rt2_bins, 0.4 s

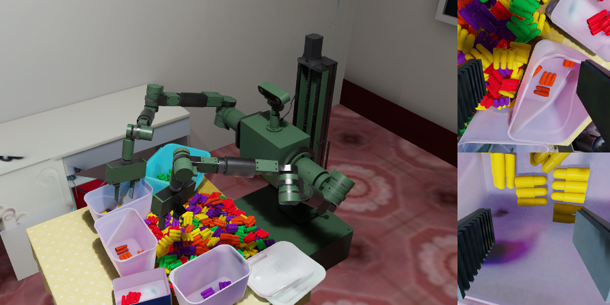R 721 -136 130, 24 6 -97, -97 -9 -24, 54. L 695 211 253, 14 -17 -98, 95 30 9, 62. Base. Camera 1170 1265 1306, -46 -68 -56, -83 56 0

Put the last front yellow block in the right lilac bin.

0 124 127 142 128 128 129 101 128 128 128 128 128 128 71 128 128 128
